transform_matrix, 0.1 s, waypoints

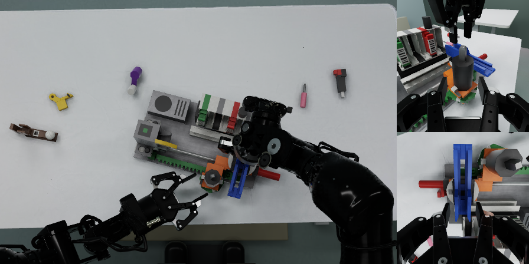R 364 -86 125, 2 0 -100, 27 96 1, 46. L 295 27 97, 47 -84 -26, -87 -49 0, 51. Camera 186 27 1243, 21 0 -98, -1 -100 0
right matrix: -0.962 0.270 0.023 0.364 0.271 0.963 0.005 -0.086 -0.021 0.011 -1.000 0.125; gripper: 0.046
left matrix: 0.126 -0.873 0.471 0.295 -0.230 -0.487 -0.843 0.027 0.965 -0.002 -0.262 0.097; gripper: 0.051

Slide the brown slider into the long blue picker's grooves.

right matrix: -0.962 0.272 0.023 0.354 0.272 0.962 0.011 -0.126 -0.020 0.017 -1.000 0.145; gripper: 0.045
left matrix: 0.242 -0.805 0.542 0.315 -0.202 -0.588 -0.783 0.047 0.949 0.080 -0.305 0.117; gripper: 0.060
